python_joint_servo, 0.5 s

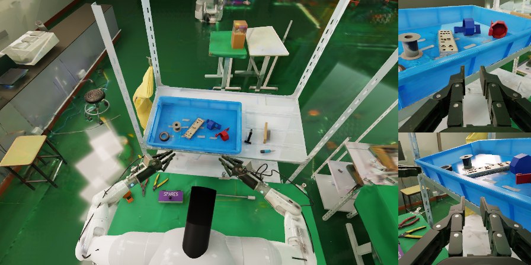R joints 43 -44 -8 73 -39 -56 -7, 517 -128 319, 65 76 0, 76 -65 0, 21. L joints -44 43 5 -71 41 55 6, 538 156 312, 70 -71 0, -71 -70 -1, 20. Camera -117 1 1281, 65 1 -76, 4 -100 3
right.servo_j([0.751, -0.775, -0.133, 1.270, -0.673, -0.979, -0.116])
right.gripper.move(0.021)
left.servo_j([-0.768, 0.747, 0.088, -1.247, 0.713, 0.961, 0.113])
left.gripper.move(0.020)

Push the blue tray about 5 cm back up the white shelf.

right.servo_j([0.864, -0.794, -0.183, 1.174, -0.699, -1.010, -0.100])
right.gripper.move(0.020)
left.servo_j([-0.879, 0.768, 0.144, -1.168, 0.745, 0.976, 0.093])
